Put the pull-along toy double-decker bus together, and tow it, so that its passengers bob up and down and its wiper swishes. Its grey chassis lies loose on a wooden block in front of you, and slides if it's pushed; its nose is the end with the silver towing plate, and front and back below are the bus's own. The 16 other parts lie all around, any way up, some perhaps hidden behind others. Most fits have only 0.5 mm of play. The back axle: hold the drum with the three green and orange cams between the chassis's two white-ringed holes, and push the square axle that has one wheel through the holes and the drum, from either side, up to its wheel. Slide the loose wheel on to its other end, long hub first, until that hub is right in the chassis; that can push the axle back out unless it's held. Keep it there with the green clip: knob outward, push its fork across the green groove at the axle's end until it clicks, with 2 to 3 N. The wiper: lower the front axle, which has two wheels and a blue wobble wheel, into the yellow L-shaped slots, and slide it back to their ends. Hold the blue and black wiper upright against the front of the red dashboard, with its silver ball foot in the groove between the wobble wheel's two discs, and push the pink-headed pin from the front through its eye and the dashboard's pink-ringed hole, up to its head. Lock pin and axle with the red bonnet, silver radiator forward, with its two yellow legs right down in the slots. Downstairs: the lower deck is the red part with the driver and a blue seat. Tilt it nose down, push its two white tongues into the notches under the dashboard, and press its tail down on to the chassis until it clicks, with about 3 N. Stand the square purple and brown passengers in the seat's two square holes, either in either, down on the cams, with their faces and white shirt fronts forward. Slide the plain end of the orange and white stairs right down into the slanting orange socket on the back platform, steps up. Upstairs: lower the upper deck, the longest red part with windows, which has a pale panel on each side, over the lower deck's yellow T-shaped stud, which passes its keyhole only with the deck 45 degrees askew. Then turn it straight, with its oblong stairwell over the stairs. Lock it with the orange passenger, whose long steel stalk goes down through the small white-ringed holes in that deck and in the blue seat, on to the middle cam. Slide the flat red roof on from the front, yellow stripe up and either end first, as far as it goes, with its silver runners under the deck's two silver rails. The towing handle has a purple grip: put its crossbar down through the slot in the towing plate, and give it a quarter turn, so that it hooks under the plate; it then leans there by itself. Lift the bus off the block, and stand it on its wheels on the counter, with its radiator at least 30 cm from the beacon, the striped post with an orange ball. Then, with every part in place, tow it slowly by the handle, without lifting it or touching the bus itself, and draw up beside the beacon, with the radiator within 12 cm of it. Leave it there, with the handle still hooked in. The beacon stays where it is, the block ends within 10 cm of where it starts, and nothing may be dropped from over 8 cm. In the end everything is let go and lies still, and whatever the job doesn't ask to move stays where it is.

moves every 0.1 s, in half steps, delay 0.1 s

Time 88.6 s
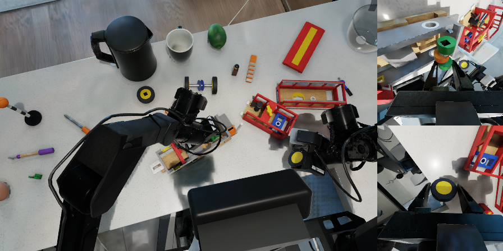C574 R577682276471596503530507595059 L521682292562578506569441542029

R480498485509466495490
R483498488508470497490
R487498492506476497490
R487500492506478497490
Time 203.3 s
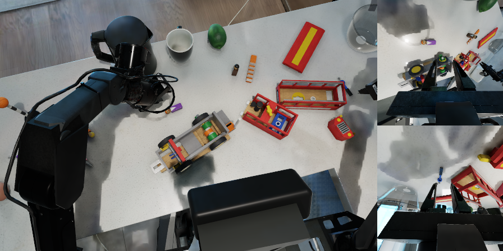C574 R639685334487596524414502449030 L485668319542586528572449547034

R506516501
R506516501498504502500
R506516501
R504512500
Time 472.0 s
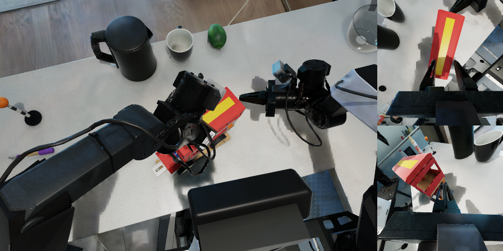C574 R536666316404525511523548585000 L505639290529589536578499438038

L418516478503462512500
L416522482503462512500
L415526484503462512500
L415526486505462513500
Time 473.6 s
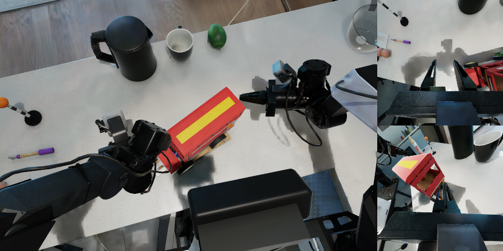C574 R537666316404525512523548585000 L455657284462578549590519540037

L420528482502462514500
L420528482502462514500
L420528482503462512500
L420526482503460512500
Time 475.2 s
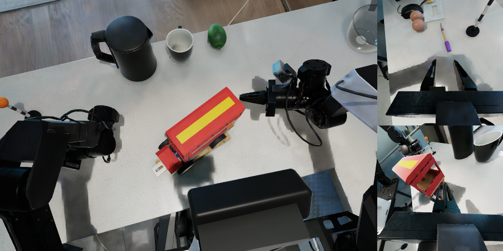C574 R537666316404525512523548585000 L405681281419558497504510599037

L453534504501478512500
L463526506501484510500
L471520509501488508500
L475518509501490508500
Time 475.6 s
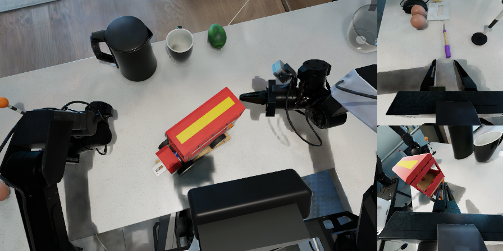C574 R537666316404525512523548585000 L398690284416553489490505599037

L478514501497490508500
L480508500497492506500
L480504500497494506500
L480502498497494506500
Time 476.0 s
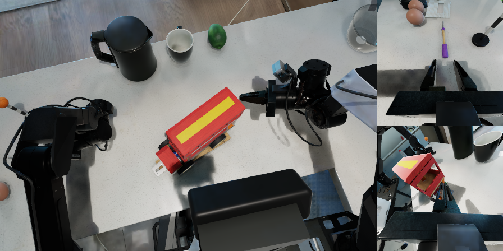C574 R537666316404525512523548585000 L396694286415551486485502599037

L482502498497494506500
L482500498497494506500
L482500498498494504500
L484496496496496503500
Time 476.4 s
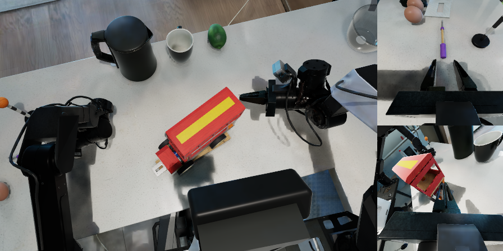C574 R537666316404525512523548585000 L394696288415549484482500598037

L487490492
L489488491
L489488491
L489488491
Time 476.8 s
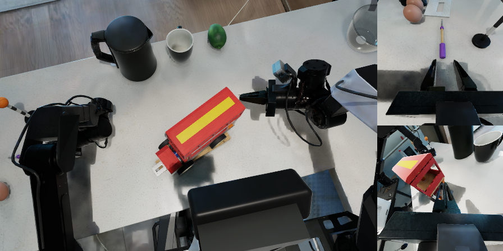C574 R537666316404525512523548585000 L394697288414549484481500598037

L489488491
L491490493
L494492497
L498496500
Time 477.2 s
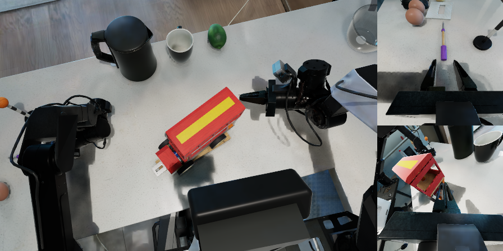C574 R537666316404525512523548585000 L393696287414548482481502598037

L500498498
L500500500
hold
L480510496
L467518492
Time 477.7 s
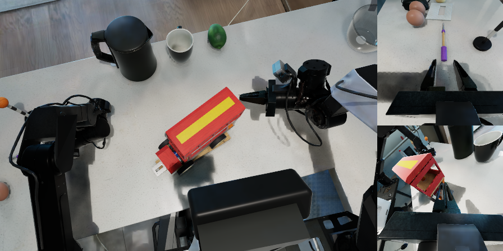C574 R537666316404525512523548585000 L392696287414548482481502598037

L465518486
L473516487
L479514491
L481514492
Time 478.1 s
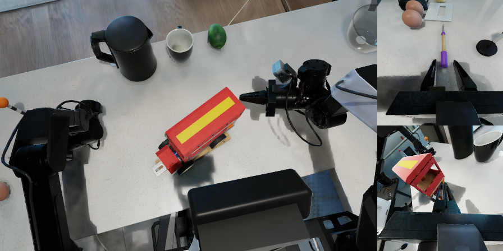C574 R537666316404525512523548585000 L386699286414547482481502598037

L485512492
L487512492
L491510493
L491510493
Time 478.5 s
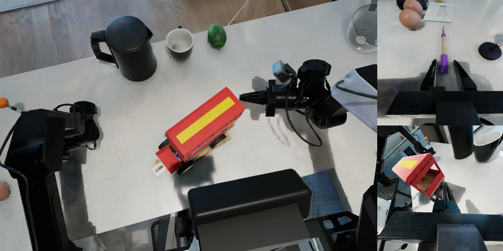C574 R537666316404525512523548585000 L383700285414547482480501598037

L491510495
L489510495
L493508495498500498463
L498506496498500498463
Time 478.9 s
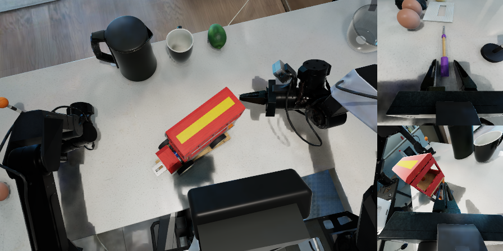C574 R537666316404525512523548585000 L381701285414548482480501598030

L500504496498502498478
L500504496498502500484
L502504496500500500485
L502504498498500498485
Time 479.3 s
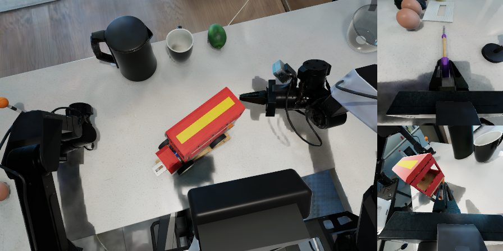C574 R537666316404525512523548585000 L381702285414548483481501598016

hold
L502504498
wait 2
L512466503504500497490
L524430505507500491490
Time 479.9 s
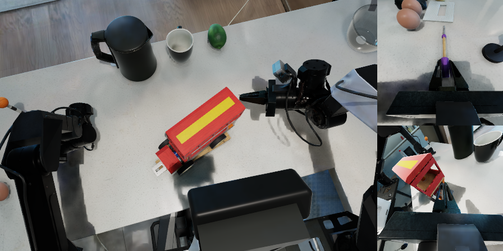C574 R537666316404525512523548585000 L381701284414548482481502598016

L541422509518498484490
L557436515529498479490
L563454510527498475490
L562460505525496475490
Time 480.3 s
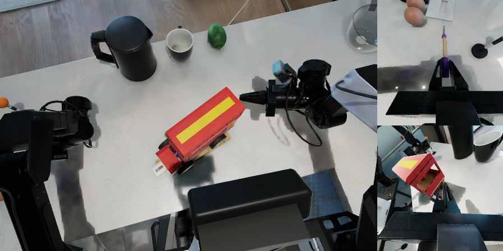C574 R537666316404525512523548585000 L390691285423562487478493597016

L562460507527496475490
L561458509529498475490
L562460507527498475490
L561460509527496475490
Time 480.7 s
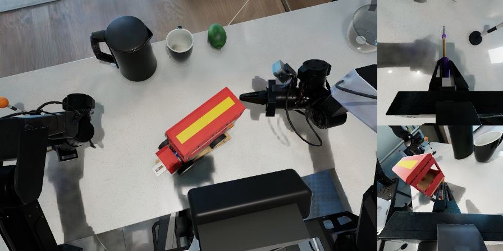C574 R537666316404525512523548585000 L402686286437578497472481594016

L561462509527496475490
L562462507529496475490
L562462503527496473490
L564462500525498473490
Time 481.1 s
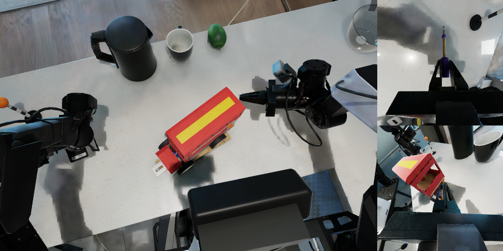C574 R537666316404525512523548585000 L415680287454588510464471589016

L563464497523498473490
L565468494522496470490
L564470490520496468490
L564472486518498468490
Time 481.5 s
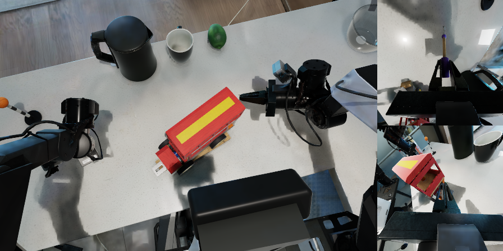C574 R537666316404525512523548585000 L428675286474594523455468583016

L563474479516498468490
L565478476514500467490
L564480471512500465490
L564482469510500465490
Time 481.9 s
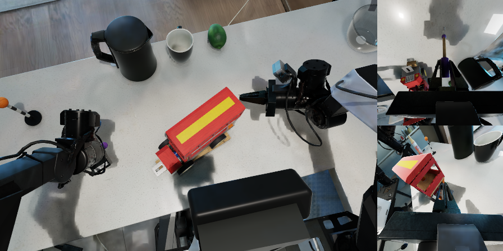C574 R537666316404525512523548585000 L442671283498595531446472580016

L562484467510500465490
L562484467510502465490
L563484465508502467490
L562484467508500465490
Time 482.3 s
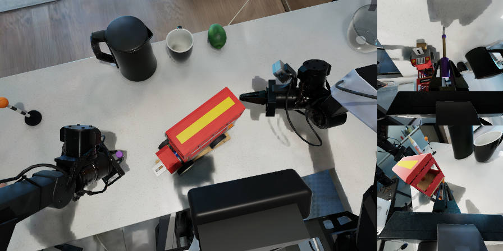C574 R537666316404525512523548585000 L455669277523590537441483579016

L558486469508500467490
L546490471507500475490
L539492476506500481490
L522494487503500488490
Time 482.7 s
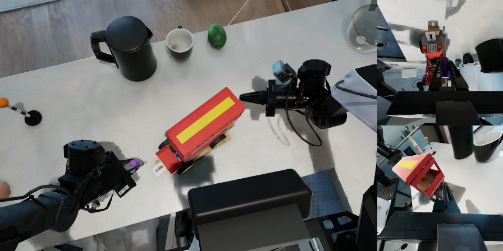C574 R537666316404525512523548585000 L466667271542581541438493578016

L517494490503500490490
L519492492503500488490
L520494488503500490490
L515496492503500492490
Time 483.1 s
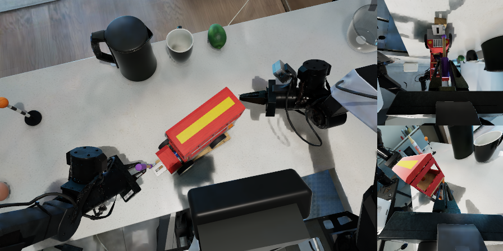C574 R537666316404525512523548585000 L470666269549577542438497579016

L513496492503500492490
L513496493503498492490
L513498492501498494490
L513498492501500494490
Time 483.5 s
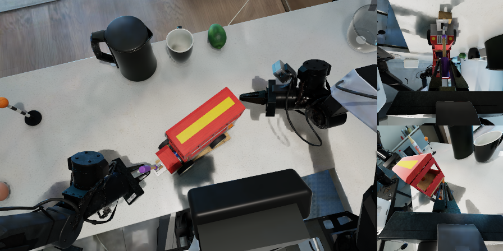C574 R537666316404525512523548585000 L473665268553573543438499578016

L507498495
hold
hold
hold
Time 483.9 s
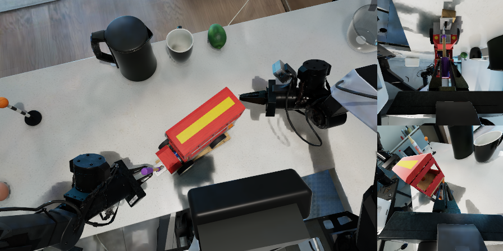C574 R537666316404525512523548585000 L475665267555572542438501579016

hold
L496502503
L493508505502498502490
L494508503
L494510501
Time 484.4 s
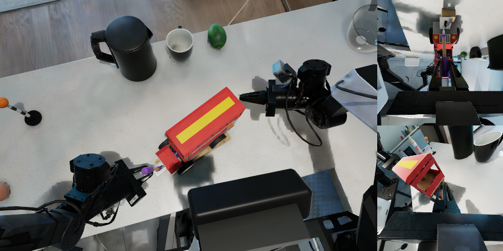C574 R537666316404525512523548585000 L475665267555571543438500579016

L494510503
L494508503
L494504501
L496502502
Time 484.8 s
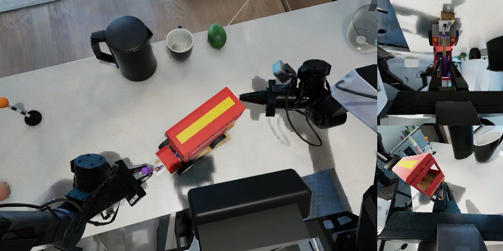C574 R537666316404525512523548585000 L474667267555572543438500578016

hold
hold
hold
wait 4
L498502500
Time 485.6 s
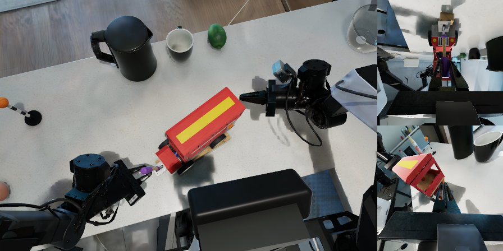C574 R537666316404525512523548585000 L474667267554572543438500578016

L498504498
L498502498
hold
L500502500
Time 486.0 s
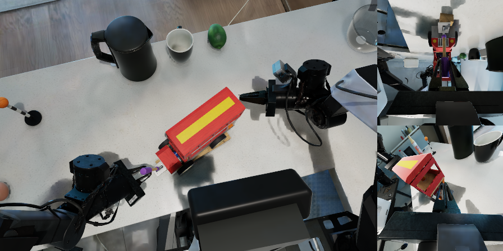C574 R537666316404525512523548585000 L473668267554572544438500578016

L502506502
L498506500
L495506495
L493502495
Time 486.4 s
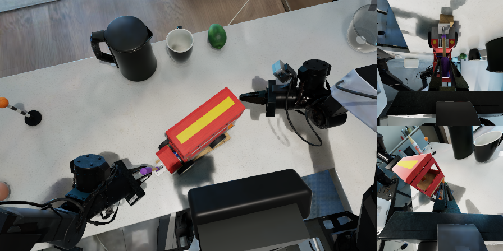C574 R537666316404525512523548585000 L473668267554572543438500578016

L493500495
L494500497
L495500495
L495506495
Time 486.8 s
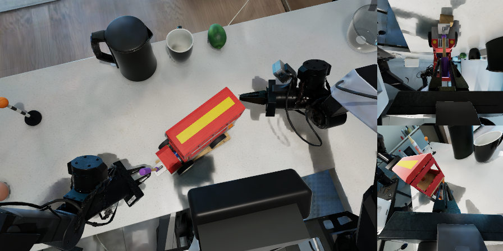C574 R537666316404525512523548585000 L473668267555571544438500579016

L497512496
L496514498
L498514498
L496510498
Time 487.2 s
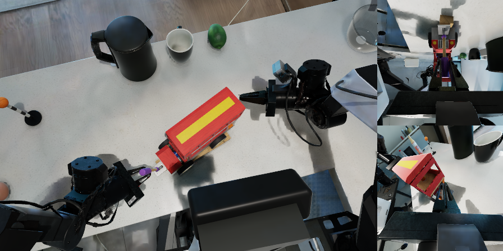C574 R537666316404525512523548585000 L473669267555571544438499579016

L498504498
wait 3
L505502505
L511506509
L509508507504512502490
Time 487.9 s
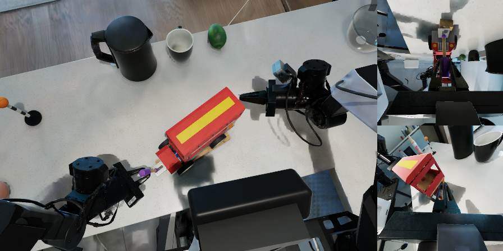C574 R537666316404525512523548585000 L472671266554572543438500578016

L505506505506524503490
L502504504505530505490
L500502502505534505490
L500500502505536505490
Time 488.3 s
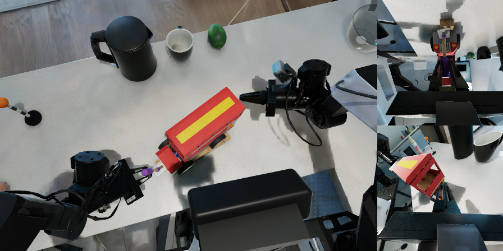C574 R537666316404525512523548585000 L474672267560572535456493590016

L500500502505536505490
L500500502505536505490
L500500502505536505490
L500500502505534507490
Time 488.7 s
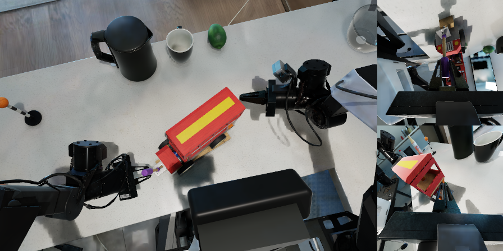C574 R537666316404525512523548585000 L474672267564573524480487597016

L500500502505534507490
L502500504505536505490
L502500504505536505490
L504500502505538505490
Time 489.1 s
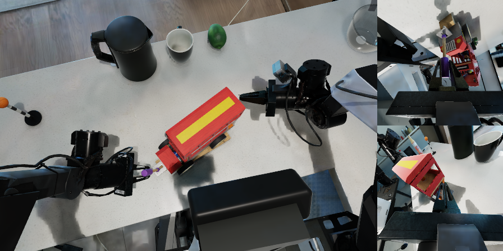C574 R537666316404525512523548585000 L474672266565575510507481598016

L504498500505538505490
L504498500505536507490
L504498502507536507490
L506498503507538505490
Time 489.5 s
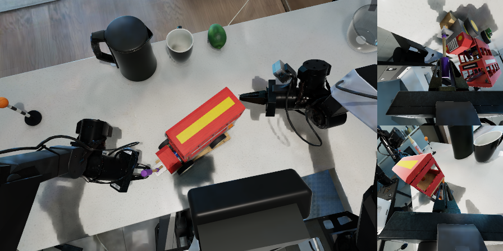C574 R537666316404525512523548585000 L474672266562578497533477592016

L504498502507538505490
L504500502510538503490
L502500502512538501490
L500500500512536501490
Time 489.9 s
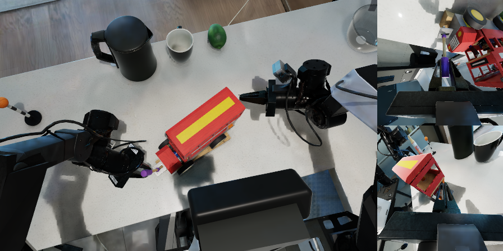C574 R537666316404525512523548585000 L474672266558581486558472577016

L500500498512536501490
L497502496517526492490
L489506493520514482490
L480512483521504474490
